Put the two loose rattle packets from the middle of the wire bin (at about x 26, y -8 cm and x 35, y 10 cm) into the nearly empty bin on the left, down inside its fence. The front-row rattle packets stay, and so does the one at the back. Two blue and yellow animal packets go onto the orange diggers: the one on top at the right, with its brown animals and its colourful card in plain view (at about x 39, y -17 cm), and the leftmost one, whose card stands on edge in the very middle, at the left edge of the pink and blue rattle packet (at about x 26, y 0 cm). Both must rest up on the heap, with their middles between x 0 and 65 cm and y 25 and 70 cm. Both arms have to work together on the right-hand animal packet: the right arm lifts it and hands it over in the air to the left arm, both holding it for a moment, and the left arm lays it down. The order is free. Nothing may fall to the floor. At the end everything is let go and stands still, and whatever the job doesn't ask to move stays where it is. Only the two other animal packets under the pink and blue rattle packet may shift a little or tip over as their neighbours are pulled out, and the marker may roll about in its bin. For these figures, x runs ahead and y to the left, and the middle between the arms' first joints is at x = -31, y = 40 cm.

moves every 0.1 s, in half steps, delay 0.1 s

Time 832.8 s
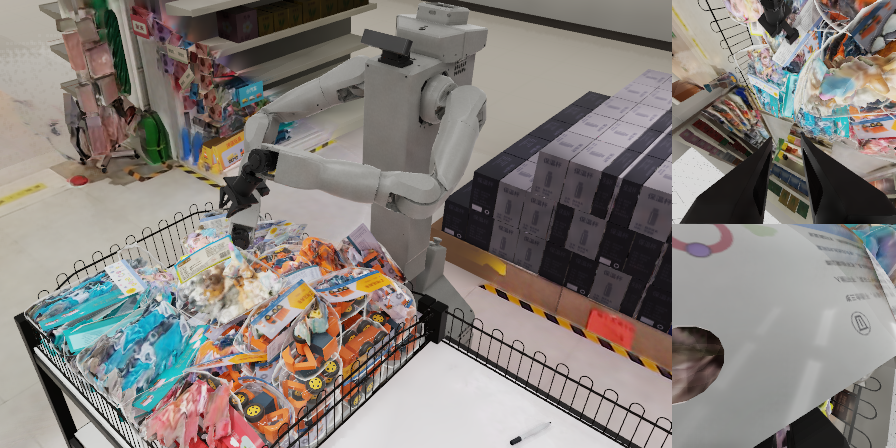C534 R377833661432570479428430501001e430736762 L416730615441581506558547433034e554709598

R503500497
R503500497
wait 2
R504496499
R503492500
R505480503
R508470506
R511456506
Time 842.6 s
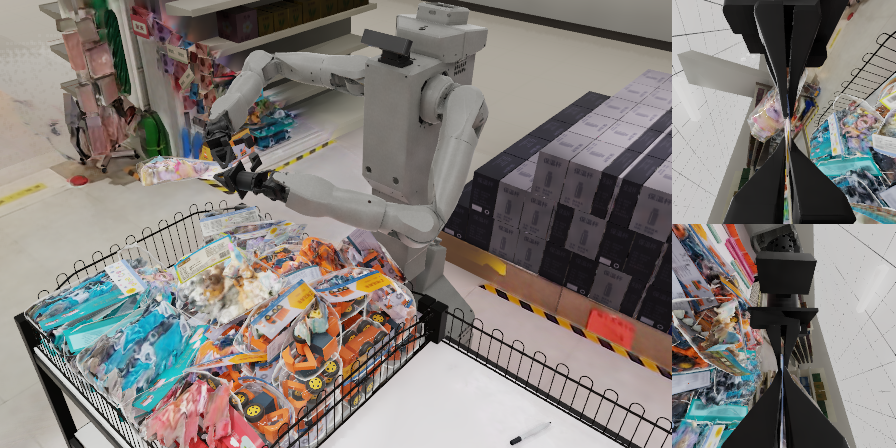C534 R413712650524514404478405480009e426694808 L406715644411512545524595522002e558743615

R500502500500500500527
R501506501500500500507 L499492499
R501506501 L499488496
R501506501 L500490497
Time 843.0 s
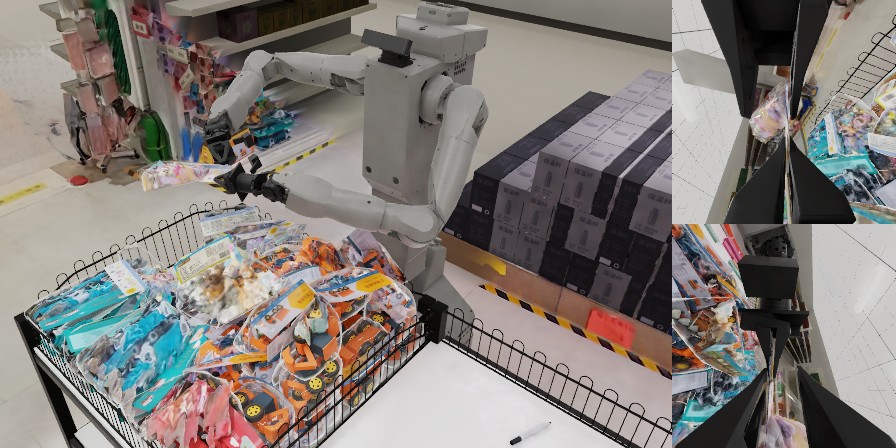C534 R413711650524513404478404481035e426694808 L406717644411514544525594521002e558743615

L500494497
R498500507
R495500512
R493498528 L507498496500498500498
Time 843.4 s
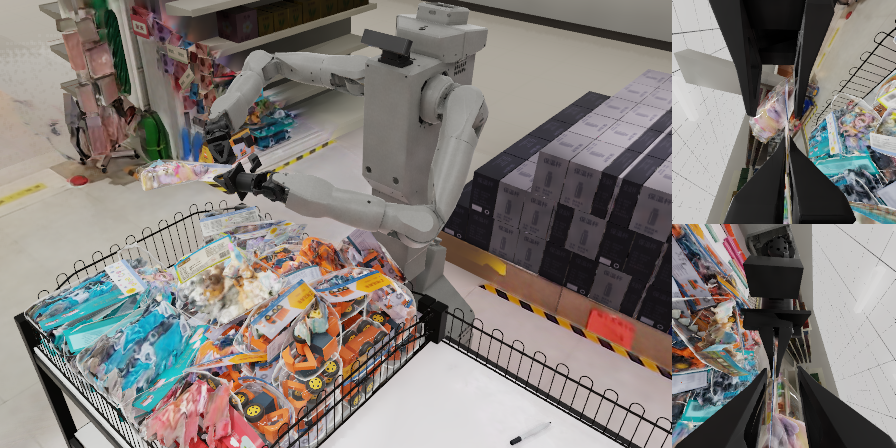C534 R414710650525513404478404481035e426693809 L406716644411513544525594522002e558743615

R489496542 L512498489
R484498557503504497500 L534500472503490500498
R481502565505506493500 L552504453503486500498
R485504556505504493500 L553506448501486499498
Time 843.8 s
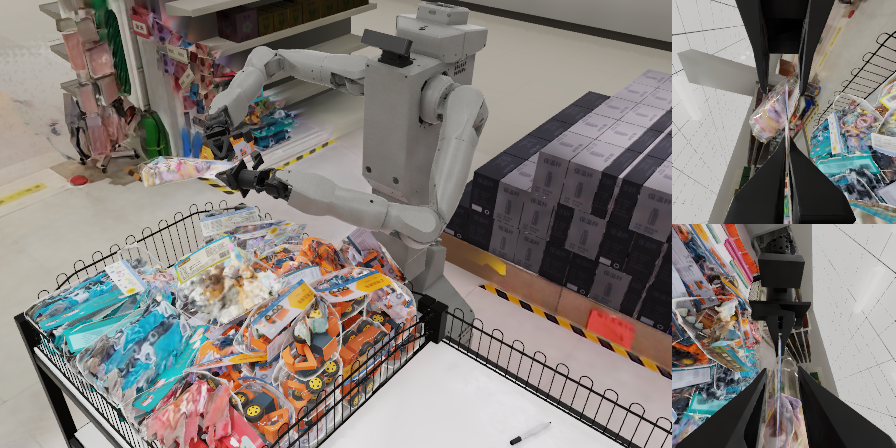C534 R411709659524514404477405481035e429691815 L410712641409510540521595524002e562744613

R489516542506506489500 L554520449502486496498
R494524529509510484500 L556516455504484496498
R501530526512510481500 L562510455506486498498
R500534524512510481500 L562510453503486497498
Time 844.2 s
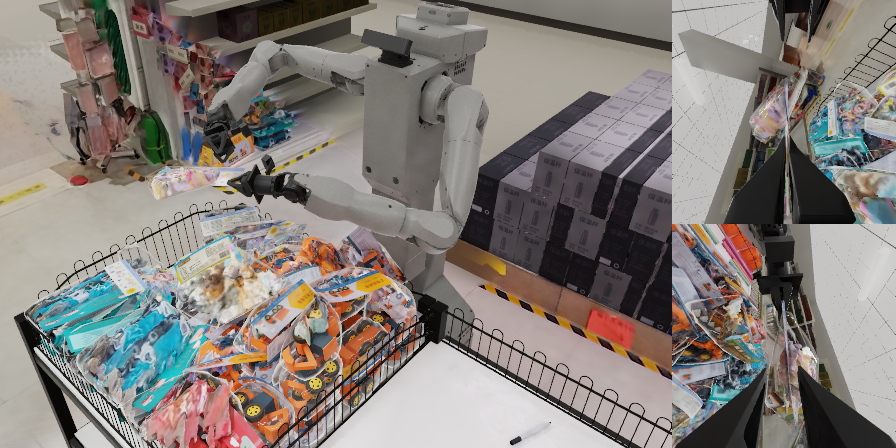C534 R409713666520517404466409477035e433688821 L420714632406511532520594529002e574747611

R499532523511512479500 L563514447502484496498
R496534522514514480500 L563506444503482497498e565516498
R499534523514512480500 L561506448504484499498e562518501
R500534521513512478500 L561512454503486497498
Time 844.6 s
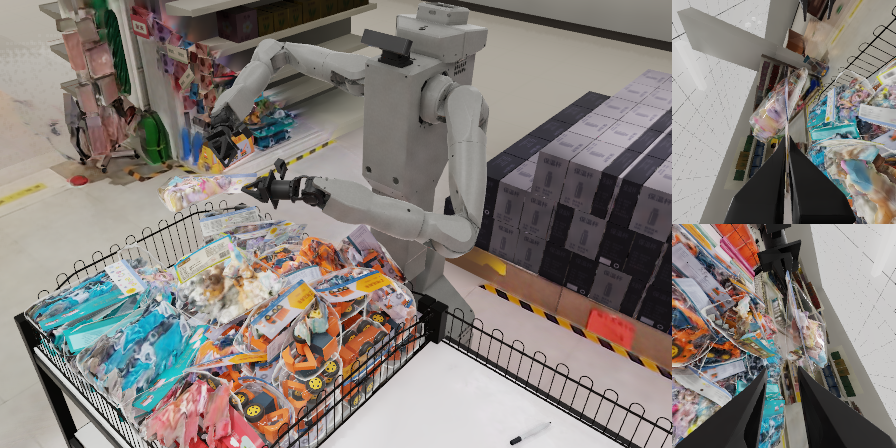C534 R409719669515523404452417473035e435687824 L432713620403511520517593533002e586749609

R499534523513512478500 L561518457502486496498
R500536521514512480500 L561514454503486497498
R499534520512514481500 L563510447503484497498
R499532520511514479500 L562512450504484496498
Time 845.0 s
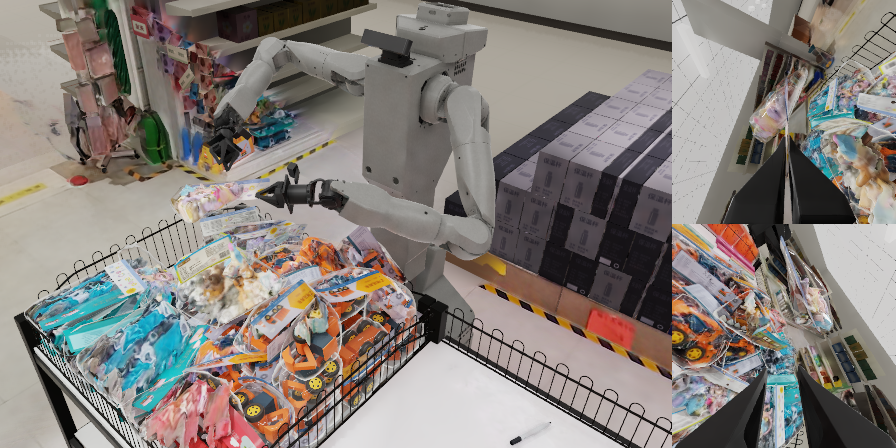C534 R408725673509529405438427471035e437687826 L443715612401512512515592537002e598750609

R500534521513512478500 L562506453503484497498
R499534523513512478500 L562508453503484497498
R500534521514512480500 L562512453503484497498e560504508
R500536521514512480500 L561516451503486497498e560504511
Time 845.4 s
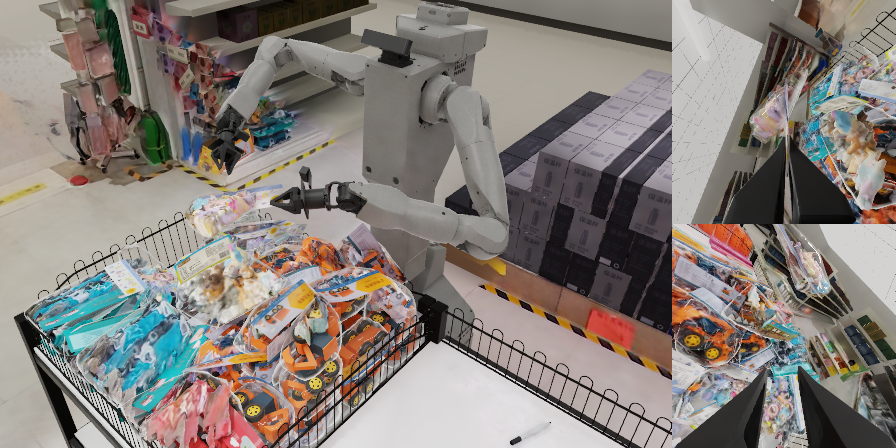C534 R407731677506536407425440472035e438686828 L454714602401512501512591541002e609750609

R500534521513512478500 L561520454503486497498
R500534521511512479500 L559528458503486495498
R500534521512512481500 L561526454503486495498
R500534521513512478500 L559526452503486497498
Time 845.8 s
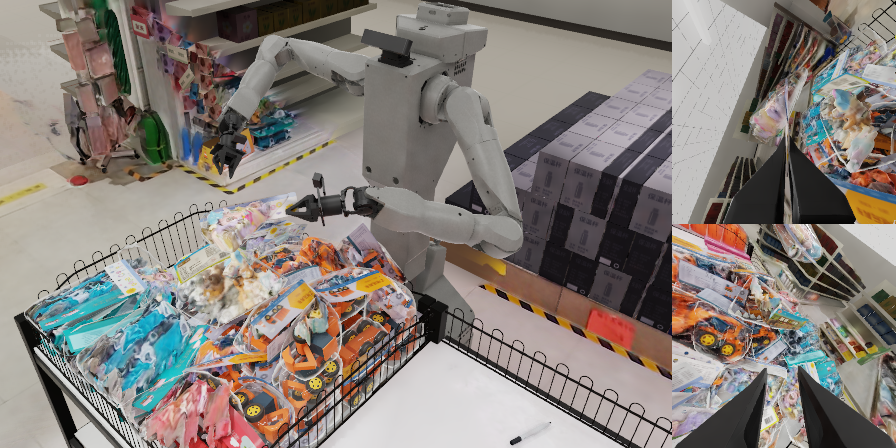C534 R407738680504543410415454474035e439685829 L466717593401514492509589544002e620749611

R500532521513512478500 L558526451501486499498
R499534523514512480500 L558532454502486496498
R499536523514512480500 L559534455503486495498
R500534521511512479500 L559530455504486496498
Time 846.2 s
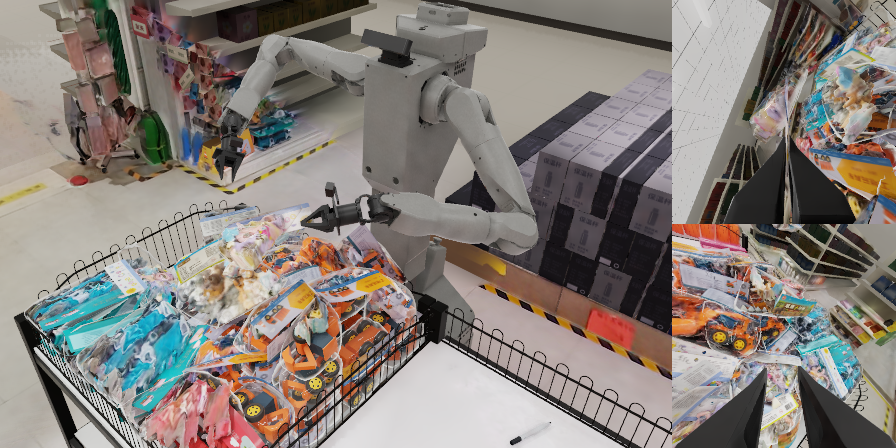C534 R407744684504551414407469478035e440685830 L476720584403514483504589546002e631748612

R500534518511514479500 L561528454503486497498e554494519
R498536518512516481500 L559530455502486496498e551494519
R498536515512516481500 L556530458503488497498
R501536510511516482500 L558536459504488496498
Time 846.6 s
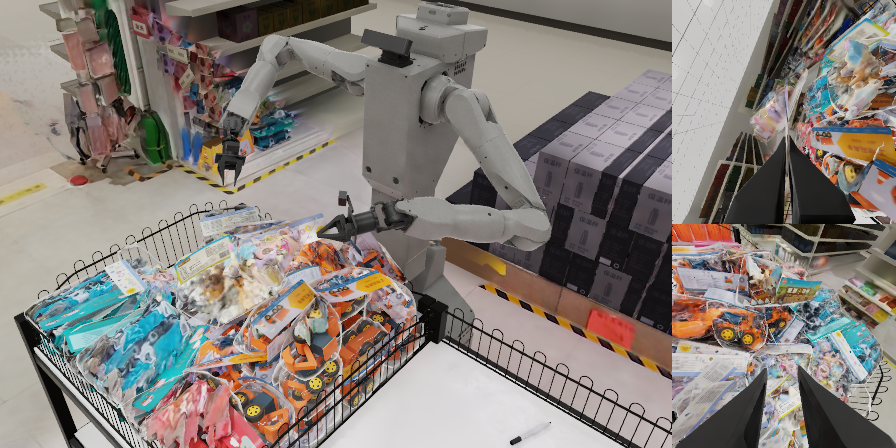C534 R407750687503557418402484486035e440685830 L487723574405514473500588548002e641746615

R501538504511518482500 L559532455504486496498
R503536503509518484500 L559528452503486495498
R507538499508518482500 L558530454503488495498
R507538499508520482500 L559530452502486496498
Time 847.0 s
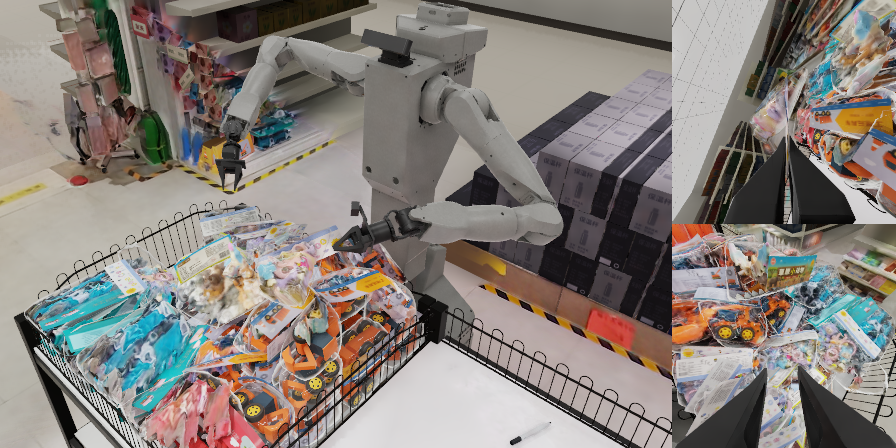C534 R406756689499562421400496499035e439686829 L498727565408516465496586551002e650743618

R507538499509518484500 L558532454502486496498
R507538496509518484500 L559534455504486496498
R507538496509518484500 L561534454504486496498
R509538498509518484500 L559532452503486495498
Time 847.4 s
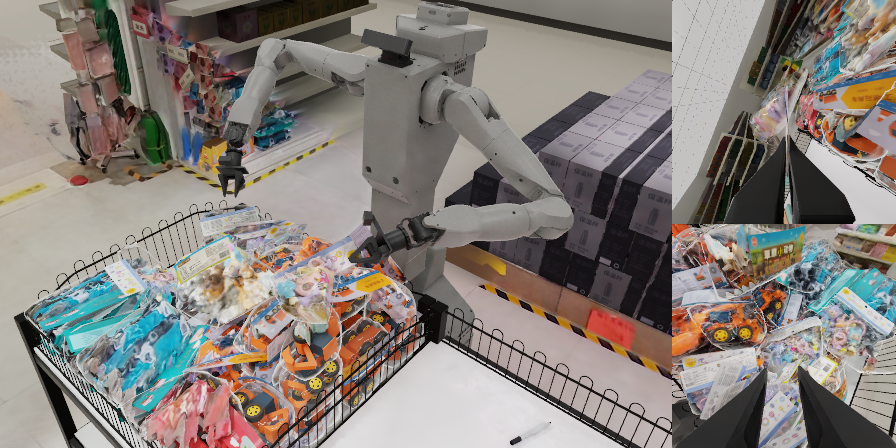C534 R407763688495567426401508513035e437688827 L509730556411517457491585552002e657739621

R507538499511518482500 L558532454503488495498
R506538498511520482500 L558530454504488496498e526496520
R506538498509520484500 L558530454503486497498e524498521
R509540498509518484500 L553542458504488496498
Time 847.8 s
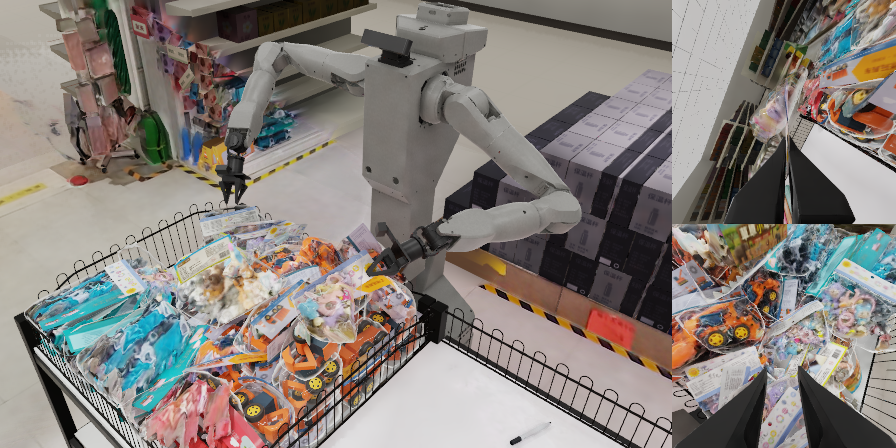C534 R407770688493572431406518528035e435691824 L521733545416519449487584552002e663737624

R507542499511520482500 L552552462504488496498
R504538499509518484500 L544548466504490496498
R507536496508518485500 L539554468503492497498
R507538499509518484500 L530566473503494497498
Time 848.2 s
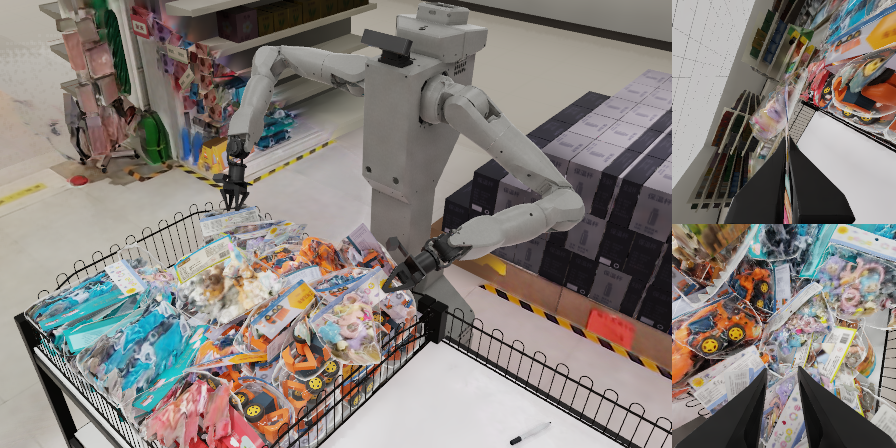C534 R408777687492577437413526542035e433693820 L529742538420522444485583554002e665738627

R508538500509518484500 L527566473501492499498
R507538499509518484500 L525572477501492499498
R506538498509518484500e495528483 L524576479503494497498
R506538498509518484500e497530484 L525576477503494497498
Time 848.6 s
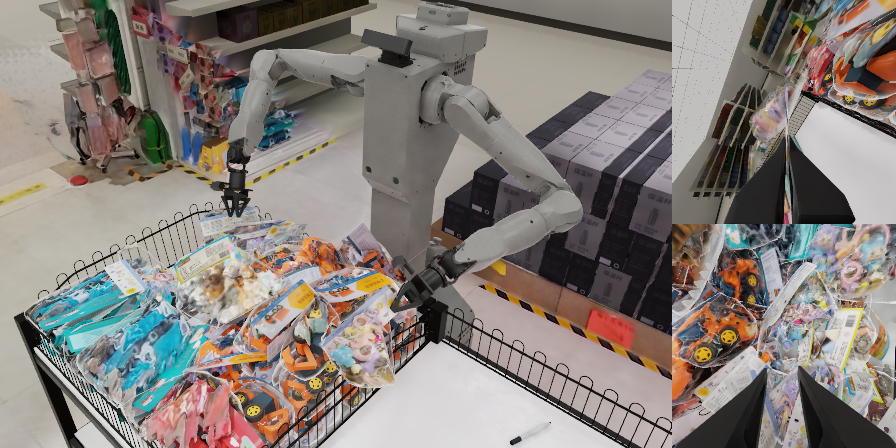C534 R409783687494581442422532554035e432697817 L534754533423522439482583553002e665741629

R510548502511522479500e495532483 L524572476502494496498
R515562508514526477500 L526570475500494497498
R519560507513520478500 L524570476501494499498e486528518
R513546502511518482500 L524568476501494499498e483530517
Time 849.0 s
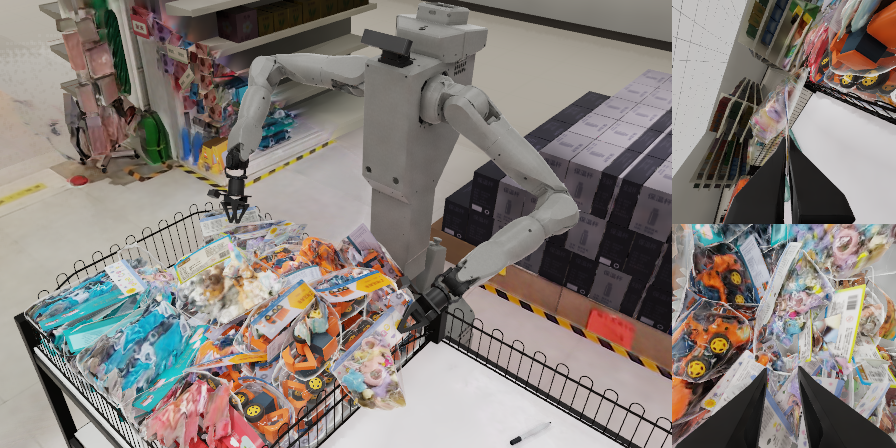C534 R410792688496586450436537567035e430701813 L540768528427523436480582553002e663745632

R506536498509518484500 L524570476503492500498
R502532496508520485500 L523570477501494499498
R503528495506516486500 L520568477501494499498
R503526497506512489500 L520568477501494499498
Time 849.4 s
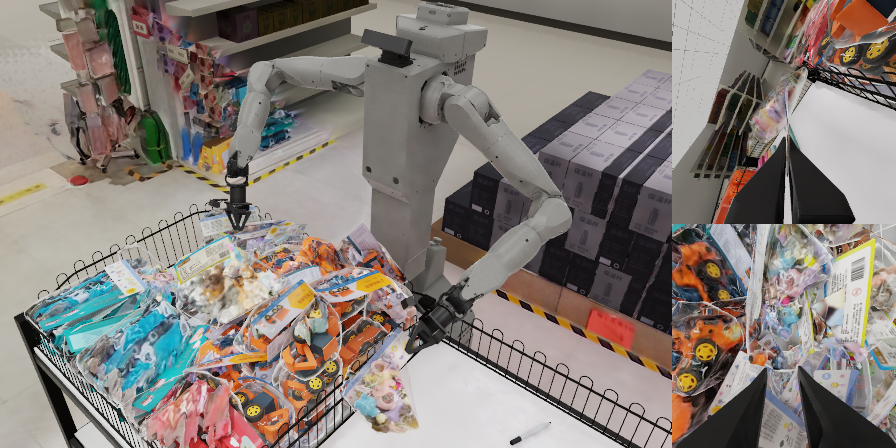C534 R410798687500589455449539577035e429705810 L545782523430525433478582553002e660750635

R504524499505512490500 L520566477
R503516500503508495500 L514570485
R503510500 L509576492501498499498
R501506501501502499500e506516500 L506576495
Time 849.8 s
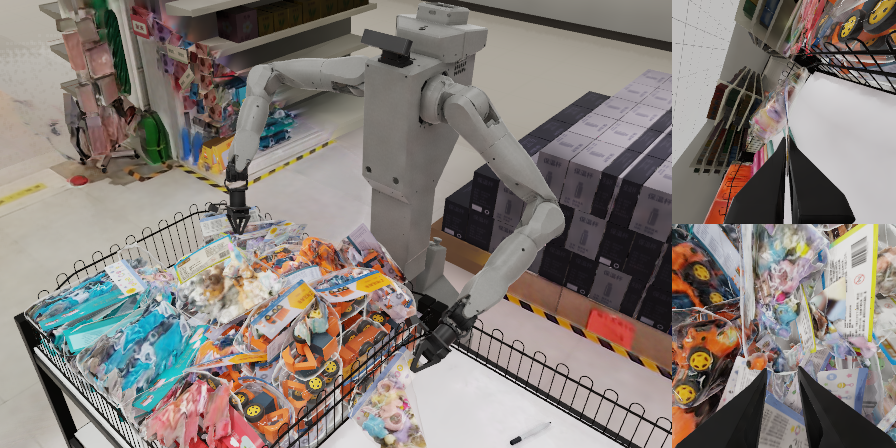C534 R411800687501590456455539580035e429707808 L548795519432525431476582553002e655754636

R501506501e505516503 L501576499
R505510506 L501576499
R509516510 L500574497
R508512509 L501574499
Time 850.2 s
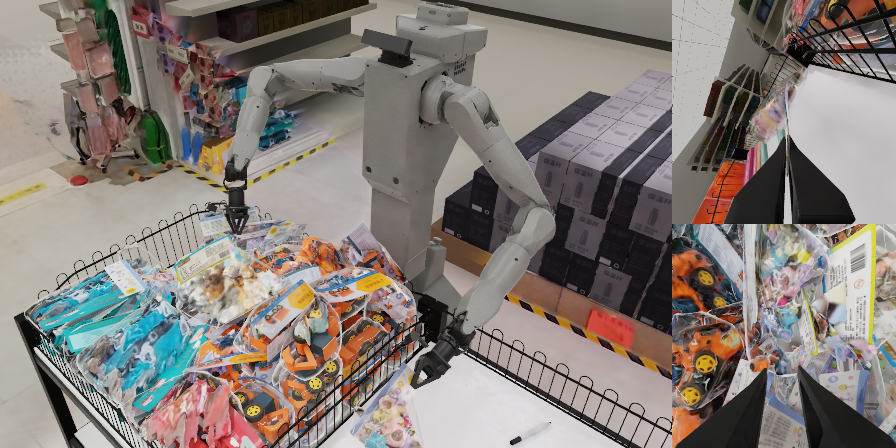C534 R410800687501590456456539581035e430708808 L549810518432525431476581553002e649759637

R503504503 L501576499
L501574499
L499572499
L500564497
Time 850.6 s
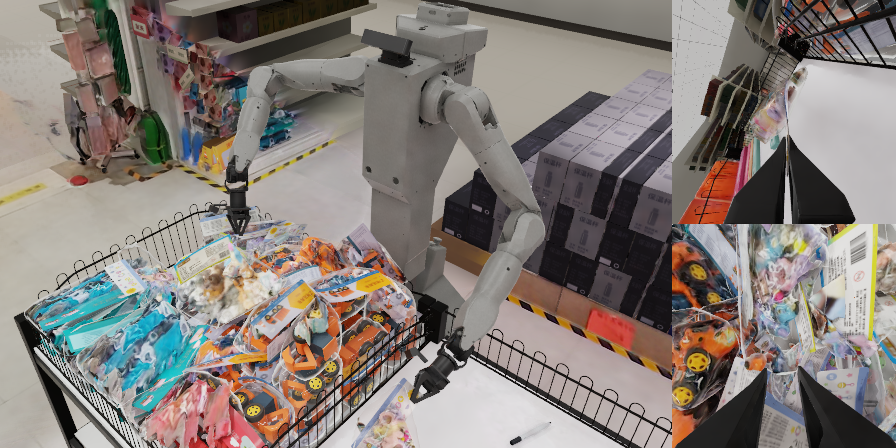C534 R411801687501590457456539581035e430708809 L550824518432525431476581553002e642763638

L499554499
L497542500
Re505512503 L499522499
Re505514503 L499520499
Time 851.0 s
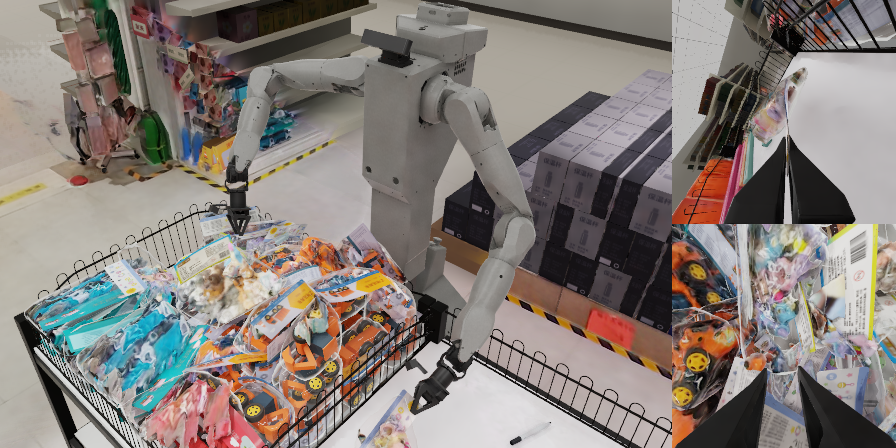C534 R410800687500590457456539581035e430709809 L550833518433525430475581553002e636766637

R505506503 L499522501
R507510507 L499522501
L498522504
R493492495 L498520504
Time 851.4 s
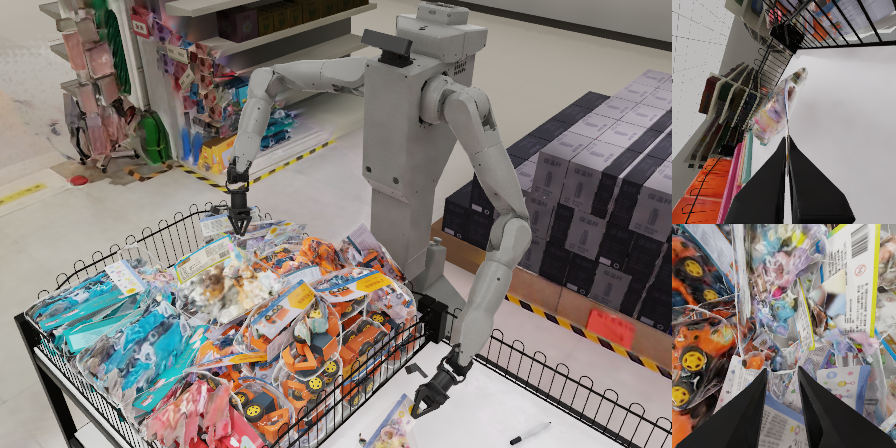C534 R412802688502591458456539581035e430710809 L551836517433525430475581552002e633767637

R495494497 L497518503
L497516503
L497516503
L499510501
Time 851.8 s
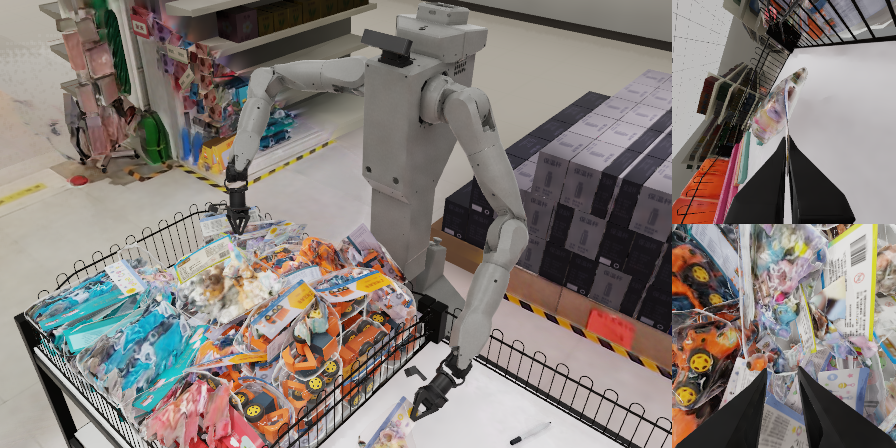C534 R411801687501590457456539581035e431710809 L551839517433525430476581553002e631768637

Re504510502 L497504503
Re504510502
R504504502
R504506502
